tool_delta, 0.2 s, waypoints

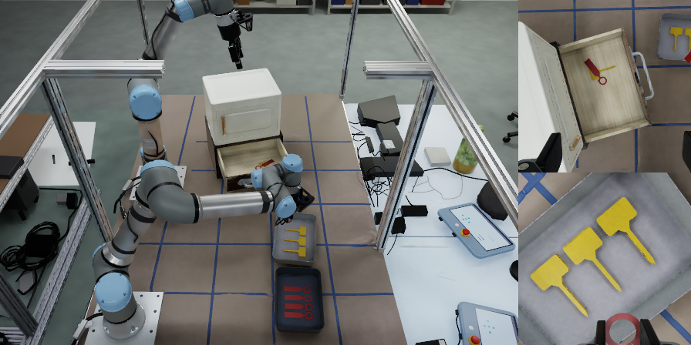R 123 1337 1173, -1 100 0, -70 -1 -71, 28. L -71 798 1494, 26 97 0, -1 0 -100, 87. Camera 1490, 0 68 74, 100 0 0

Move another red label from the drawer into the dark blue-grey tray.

R604543549500500474473 L500500500500500500501
